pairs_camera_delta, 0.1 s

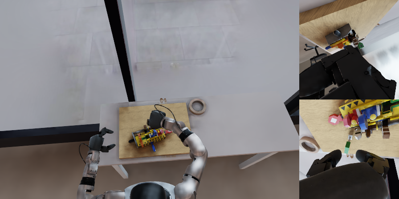R 50 117 1098, 21 6 98, -98 5 21, 29, tips -12 58 127, -12 96 125, -47 34 57. L -197 206 1060, 88 -9 47, -15 -99 8, 54, tips 30 44 122, 32 108 127, 51 33 44. Camera 1173, -2 -49 -87

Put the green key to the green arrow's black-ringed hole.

R: position x=+10 y=-17 z=+11 rotation rx=+4.5 ry=-1.8 rz=+5.4 grip=-3 thumb thumb_x=+0 thumb_y=+0 thumb_z=+0 index index_x=+0 index_y=+0 index_z=+0 | L: position x=+0 y=+0 z=+0 grip=+6 thumb thumb_x=+0 thumb_y=+1 thumb_z=+0 index index_x=+0 index_y=+0 index_z=+0
